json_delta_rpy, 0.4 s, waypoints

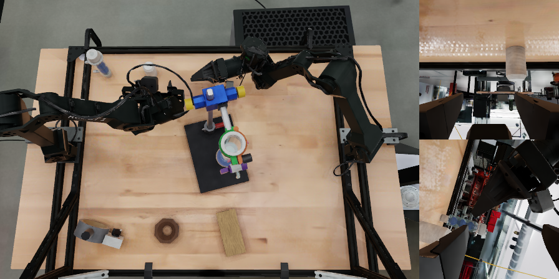R 213 47 125, -28 96 1, -32 -11 94, 62. L 206 160 98, 84 -8 -53, 8 100 -2, 62. Camera -160 -3 949, 21 1 -98, 0 -100 -1

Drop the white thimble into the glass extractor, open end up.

{"right": {"position": {"x": -0.1, "y": -0.1, "z": -0.2}}, "left": {"position": {"x": 54.6, "y": 40.8, "z": -32.8}, "rotation": {"roll": 0.8, "pitch": -2.6, "yaw": 9.7}, "grip": 0.78}}
